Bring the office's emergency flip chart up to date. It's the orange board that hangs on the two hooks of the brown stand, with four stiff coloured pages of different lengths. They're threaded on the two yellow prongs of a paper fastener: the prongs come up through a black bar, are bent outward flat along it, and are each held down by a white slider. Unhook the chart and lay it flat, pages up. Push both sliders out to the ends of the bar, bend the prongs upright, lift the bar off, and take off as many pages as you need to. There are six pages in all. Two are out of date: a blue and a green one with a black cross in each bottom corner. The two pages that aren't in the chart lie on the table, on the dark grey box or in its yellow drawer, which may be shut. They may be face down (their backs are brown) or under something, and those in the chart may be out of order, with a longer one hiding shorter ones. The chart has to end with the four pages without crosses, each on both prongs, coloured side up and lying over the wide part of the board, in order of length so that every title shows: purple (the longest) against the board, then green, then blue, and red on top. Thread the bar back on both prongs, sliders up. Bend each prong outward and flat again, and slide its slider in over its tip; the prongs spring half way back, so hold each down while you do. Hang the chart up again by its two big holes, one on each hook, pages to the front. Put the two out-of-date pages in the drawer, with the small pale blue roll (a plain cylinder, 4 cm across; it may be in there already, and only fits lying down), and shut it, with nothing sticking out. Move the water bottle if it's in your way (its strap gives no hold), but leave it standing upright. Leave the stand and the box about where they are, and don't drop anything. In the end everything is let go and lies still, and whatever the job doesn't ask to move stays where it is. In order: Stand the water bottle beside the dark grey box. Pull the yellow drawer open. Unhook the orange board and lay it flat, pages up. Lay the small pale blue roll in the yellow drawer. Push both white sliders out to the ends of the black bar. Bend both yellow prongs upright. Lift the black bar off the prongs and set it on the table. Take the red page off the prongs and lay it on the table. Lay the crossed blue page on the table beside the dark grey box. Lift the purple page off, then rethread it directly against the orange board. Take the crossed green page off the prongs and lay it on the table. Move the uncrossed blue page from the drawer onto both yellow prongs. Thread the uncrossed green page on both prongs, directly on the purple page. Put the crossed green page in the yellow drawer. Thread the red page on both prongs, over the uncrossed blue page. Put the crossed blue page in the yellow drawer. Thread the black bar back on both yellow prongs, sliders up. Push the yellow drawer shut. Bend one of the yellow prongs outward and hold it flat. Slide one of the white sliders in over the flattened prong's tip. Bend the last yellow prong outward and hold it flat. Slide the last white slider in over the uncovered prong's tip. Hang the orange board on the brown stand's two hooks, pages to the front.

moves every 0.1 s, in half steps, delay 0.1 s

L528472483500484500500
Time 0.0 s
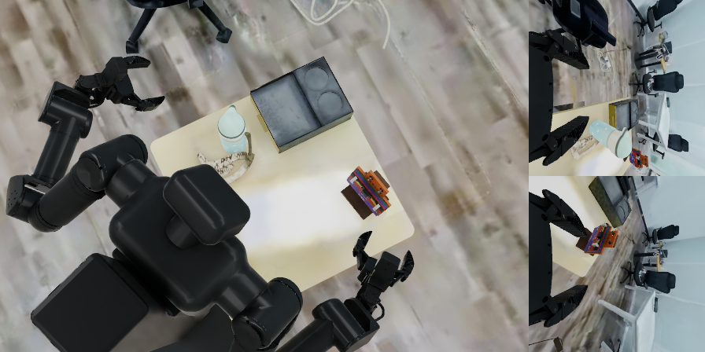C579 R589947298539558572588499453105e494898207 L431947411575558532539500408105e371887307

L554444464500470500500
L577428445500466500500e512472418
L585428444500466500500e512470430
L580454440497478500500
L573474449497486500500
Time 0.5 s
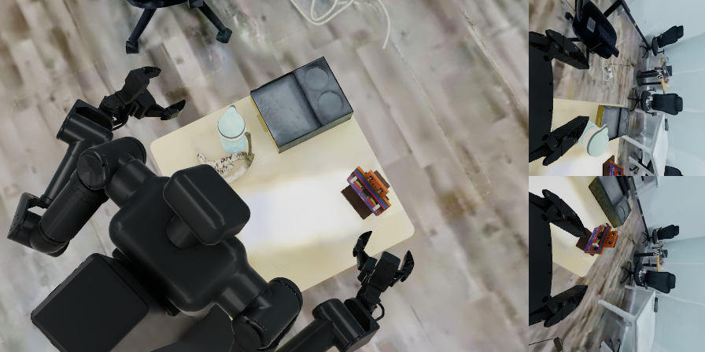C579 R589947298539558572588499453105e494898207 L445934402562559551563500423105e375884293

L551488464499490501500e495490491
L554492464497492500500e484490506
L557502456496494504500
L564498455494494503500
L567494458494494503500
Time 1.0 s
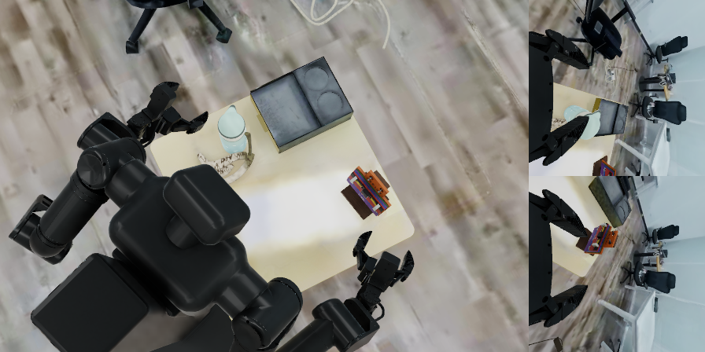C579 R589947298539558572588499453105e494898207 L458933392554563556571501430105e377884291

L568494459493494504500e517538536
L567494460493496504500e521542543
L545492475
L541492479496500501500
L532498479494496505500
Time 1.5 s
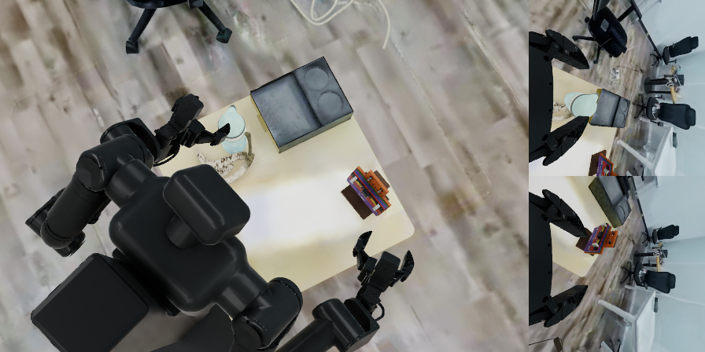C579 R589947298539558572588499453105e494898207 L471932384548568555575500434105e382892296

L538492482e530530527
L530494486497498500500e517522528
L520500490
L519498494499500501500
L514500492497500503500
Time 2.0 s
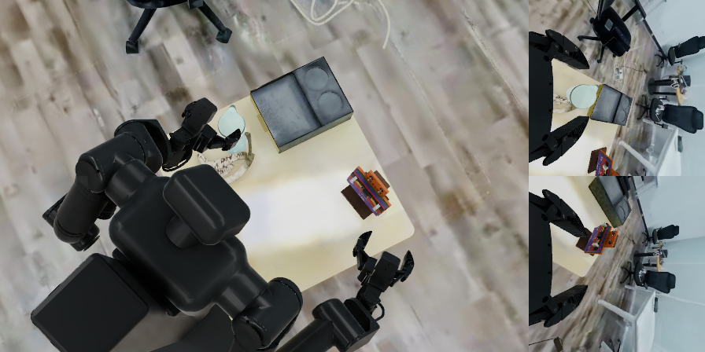C579 R589947298539558572588499453105e494898207 L477932379545571554576500435105e390898300

L513498493
L513498493497498500500e505510520
L512500492e502510523
L506500503
L507500499
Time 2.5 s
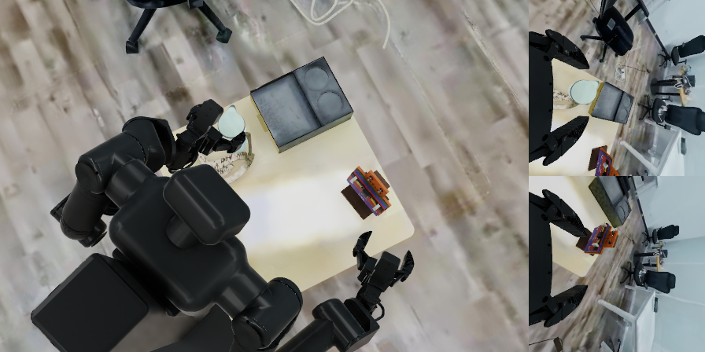C579 R589947298539558572588499453105e494898207 L480932378544573553577500436105e393900302

L506500497
Le501504510
Le501504510
hold
hold
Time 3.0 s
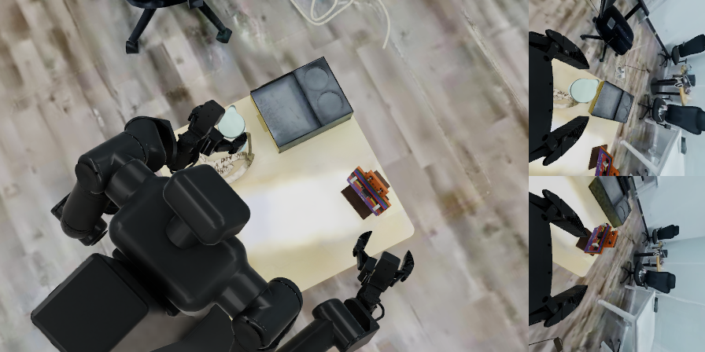C579 R589947298539558572588499453105e494898207 L481932377544573552577500436105e392901303

hold
L500528508
L500550511
L497550500
L499540496e467490533
L500536497e464490538
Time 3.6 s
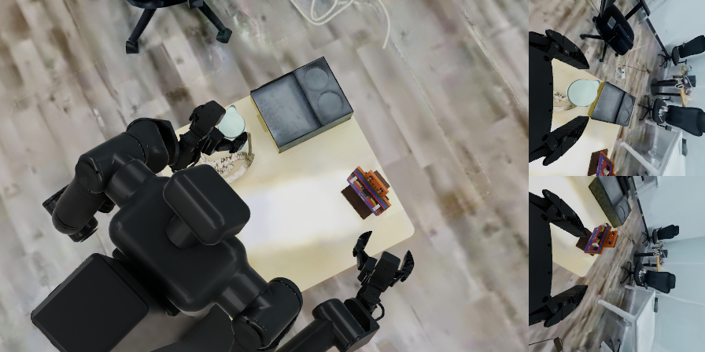C579 R589947298539558572588499453105e494898207 L481939380544572553577500436105e387899306

L496538496
L499524493
L500520494e486496523
L500518497e485496528
L499518496
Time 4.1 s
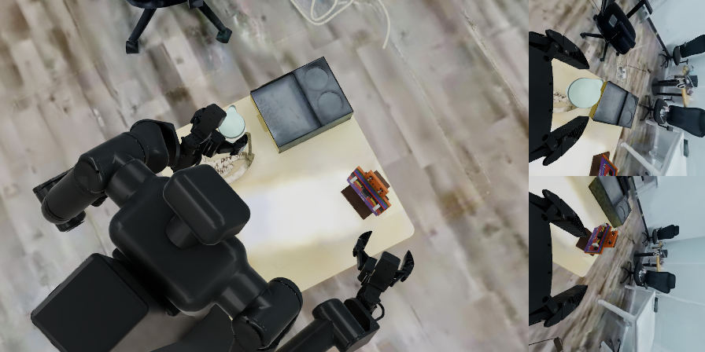C579 R589947298539558572588499453105e494898207 L481945380544572553577500436105e381896312

L500514494
L499514496
L500512497e493498520
L500512497e493498522
L500512497
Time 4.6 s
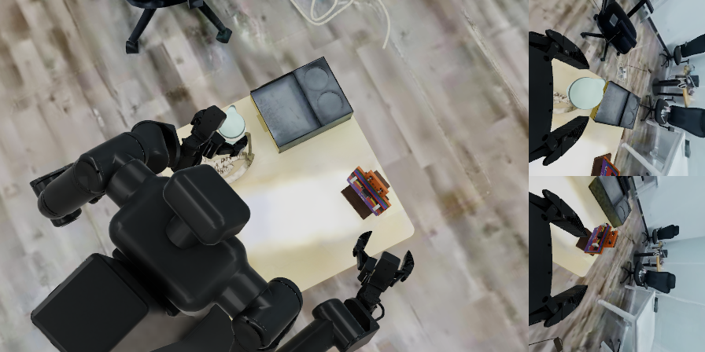C579 R589947298539558572588499453105e494898207 L481949379544573553577500436105e378895315

L500508497499500501460
L500504497499500501460
L501500499499500501460
L501500499500500500465
L500500500500500500478
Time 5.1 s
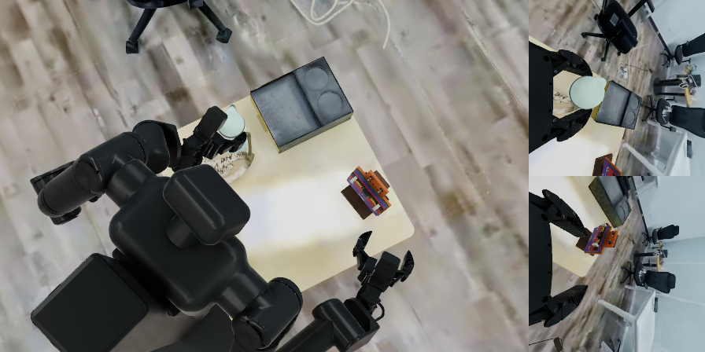C579 R589947298539558572588499453105e494898207 L481950379543573553577500436077e379896316

L500500500500500500478
L500500500500500500478
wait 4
L509484489
L518470481500502500490
L540472464500506497490
L553482454500506497490
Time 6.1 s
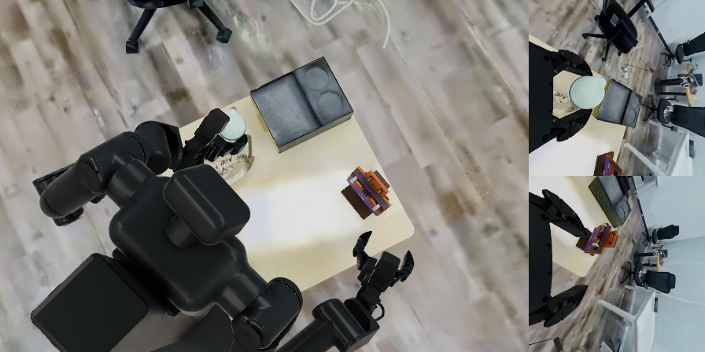C579 R589947298539558572588499453105e494898207 L482948376543574552576501436077e380897315

L549492455500506497490
L550492457500506497490e519514515
L550494454500506497490e523516517
L549492455499508496490
L546494458500506497490
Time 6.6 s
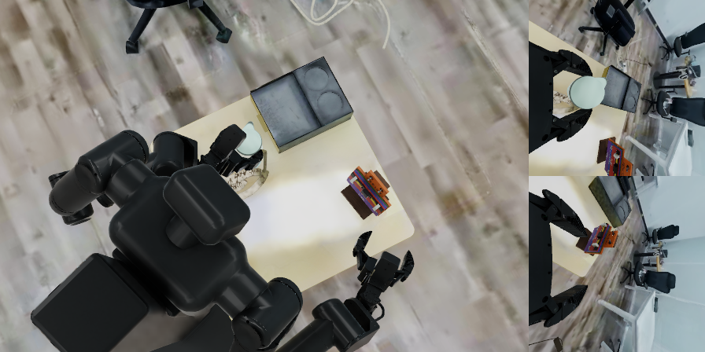C579 R589947298539558572588499453105e494898207 L494946365546574549573500431077e387901316

L553494454501506499490
L558494447499508499490
L560492450499508499490e545522513
L563492456501506499490e549522521
L552492468500506497490
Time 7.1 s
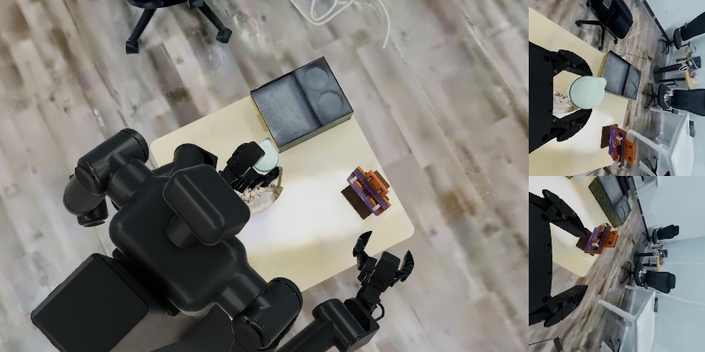C579 R589947298539558572588499453105e494898207 L508946352548574547569501427077e397905316

L556492476499508496490
L566494480500508497490
L549492485
L550492495501506499490e545512537
L562494500501508501490e560514551
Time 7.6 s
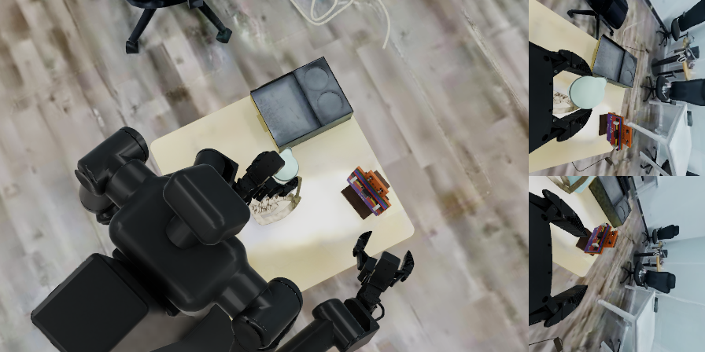C579 R589947298539558572588499453105e494898207 L519946347552574544565500424077e408909319

L565488503500506497490
L563490513500506497490
L567494517501508499490e559502546
L572490531503506497490e562498562
L570490541503508497490
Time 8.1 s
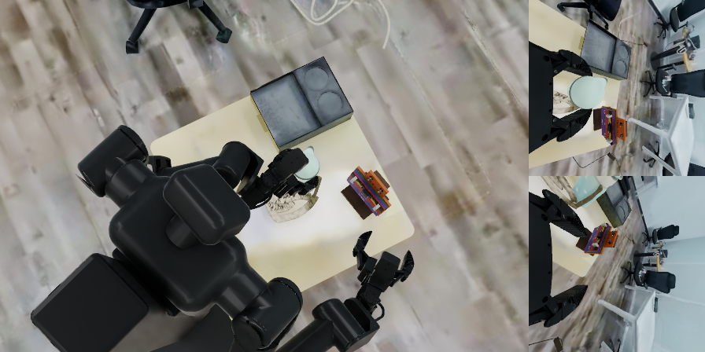C579 R589947298539558572588499453105e494898207 L534946349554574540560500420077e422910329

L555490536500506497490
L554488538500504497490
L558492542500506500490e548482564
L559490546501506499490e549478574
L558488555503506497490
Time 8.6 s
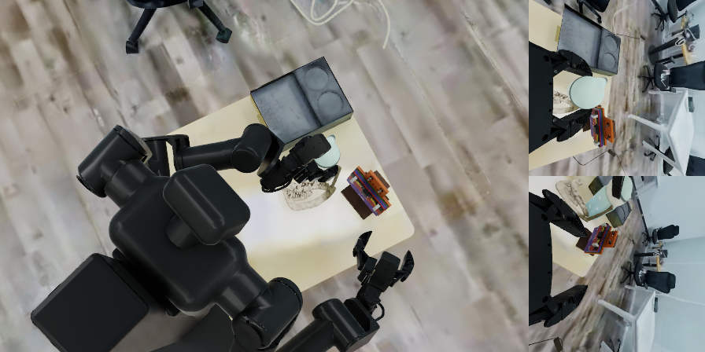C579 R589947298539558572588499453105e494898207 L548946358556574536555500416077e434908341

L559490549501506499490
L549490542
L544488536501502499490e532472550
L540492529500504497490e526470552
L535490533
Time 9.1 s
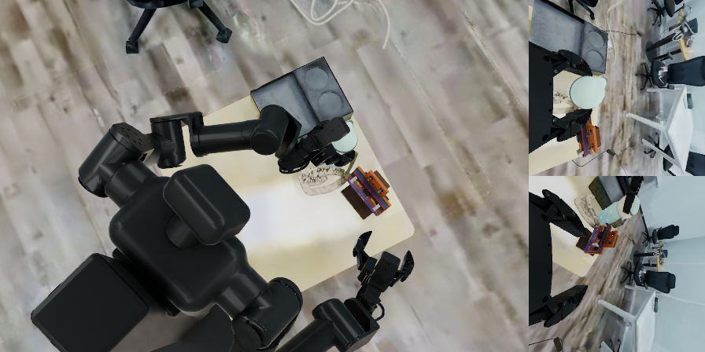C579 R589947298539558572588499453105e494898207 L560946368558574534551500414077e444902353

L527492524501502499490
L523492517
L517492509e509482527
L511498503e504484529
L508504506501502499490
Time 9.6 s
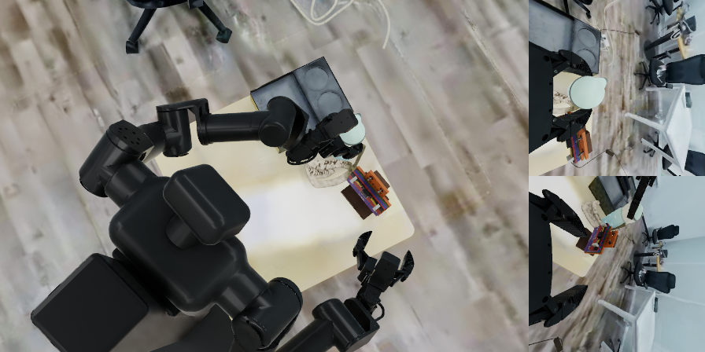C579 R589947298539558572588499453105e494898207 L565946372559574533550500413077e448898359

L507506505
L507504505
L508502506
L508502506e503488519
L508502503e503486521
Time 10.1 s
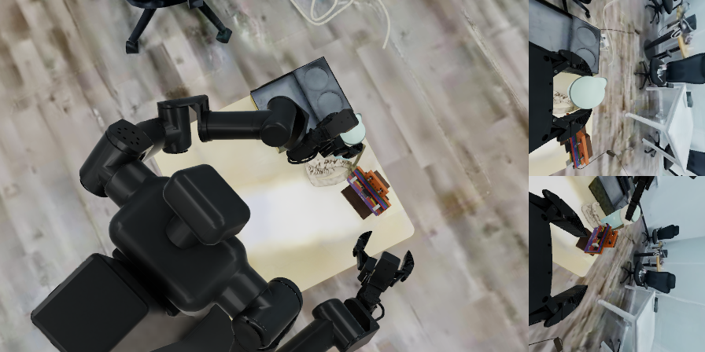C579 R589947298539558572588499453105e494898207 L566949373559574533549499413077e448897361

L507498505
L506494503
L506492500
L506492500
L506492500
L503494500
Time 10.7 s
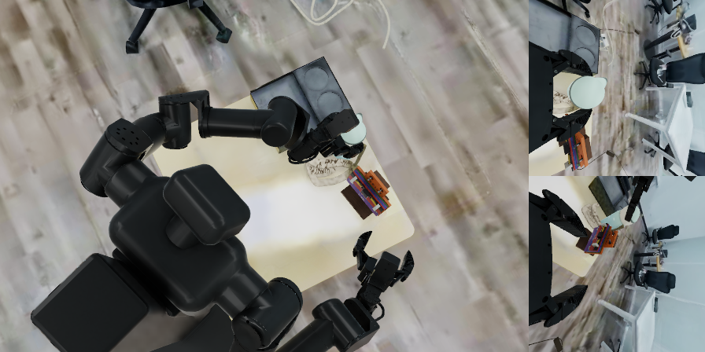C579 R589947298539558572588499453105e494898207 L566950374559574533549500413077e448895363

L503496500
L501496499
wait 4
L501504501
L501508501
L500510500
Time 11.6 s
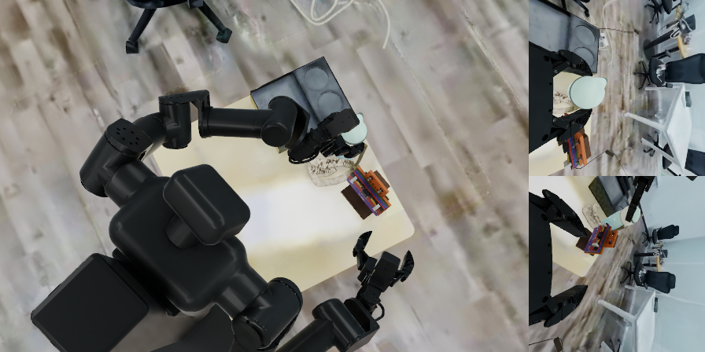C579 R589947298539558572588499453105e494898207 L567949374559573533549500413077e448895364

L499512499
L499514499e501492513
L499514499e501490516
L497516500
L494520500
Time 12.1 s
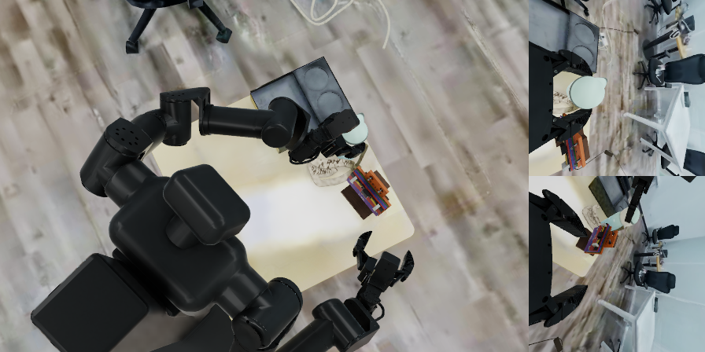C579 R589947298539558572588499453105e494898207 L567950374560572534549499413077e448894365

L500500500500500500490
L500500500
hold
hold
hold
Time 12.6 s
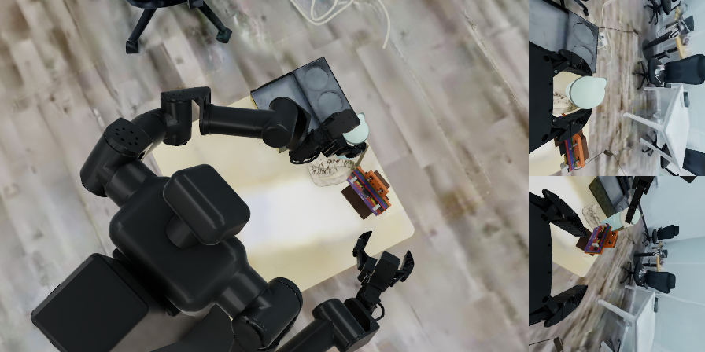C579 R589947298539558572588499453105e494898207 L568950374560572534550499413077e449894365

hold
L500502500500500500523
L500502500500500500523
L499502501500500500520
L497504500500500500510
L497504500
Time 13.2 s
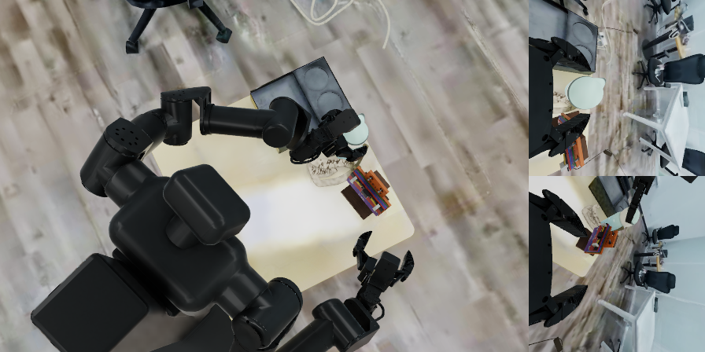C579 R589947298539558572588499453105e494898207 L568949374561572534549499413098e449894366

L494506500
L494506500
L494508500
L494466500
L494422500
L471432507499500501493
L443468512498502504493
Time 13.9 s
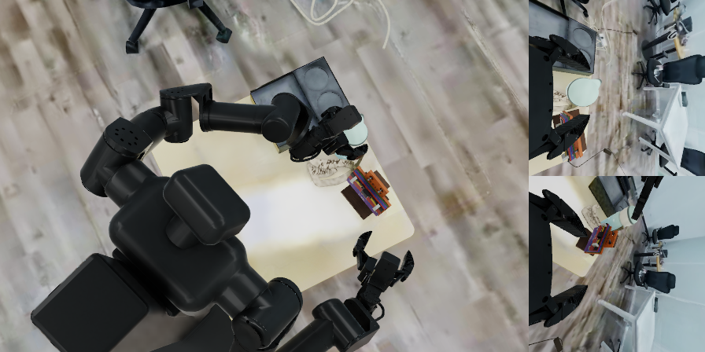C579 R589947298539558572588499453105e494898207 L567940374561572533549499413100e448893367

L442498510498502507494
L443502506497500506500
L432506508497500506500
L423510511498502507500
L450508505500502506500
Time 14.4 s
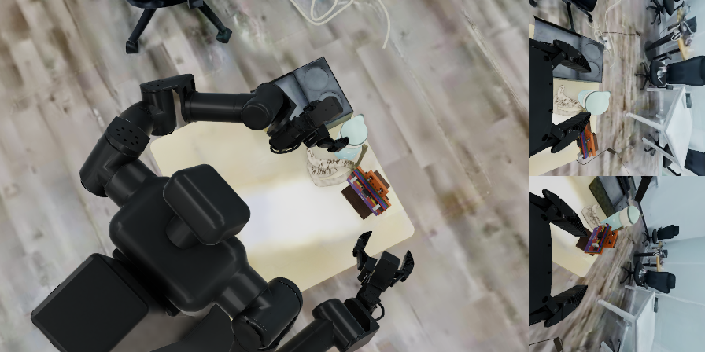C579 R589947298539558572588499453105e494898207 L552937377558575531549499413093e437893372

L450506505497502506492
L433506504495502507492
L431508514498500507493
L433508507498500507500
L426508508497500508500
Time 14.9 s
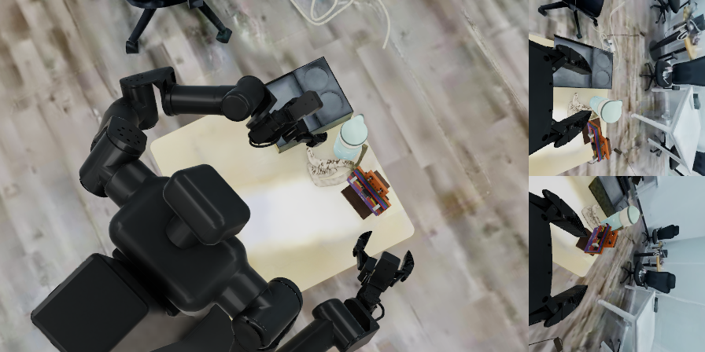C579 R589947298539558572588499453105e494898207 L538937379555578529548499412086e425892375

L430508507497502508500
L430508510498502507494
L426508508498502507494
L436510507497502506495
L442526505497502506500
